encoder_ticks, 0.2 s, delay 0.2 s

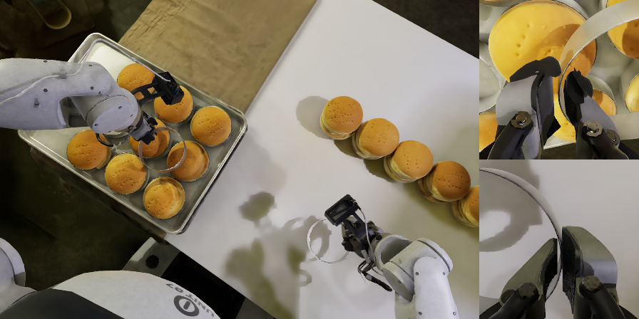R joints -54 -34 43 -99 -39 -36 58, 392 -226 34, 14 37 -92, 94 -35 0, 3. L joints -18 -16 31 -122 -2 25 -59, 320 299 132, 10 -4 -99, -34 -94 0, 4. Camera 238 -7 904, 18 11 -98, 54 -84 0
1436,1661,2535,925,1605,1642,2712,3,1847,1867,2406,659,2021,2338,1371,4

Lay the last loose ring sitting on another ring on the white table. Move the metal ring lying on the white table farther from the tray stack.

1360,1796,2563,890,1594,1605,2597,0,1920,1718,2312,715,1970,2425,1376,0
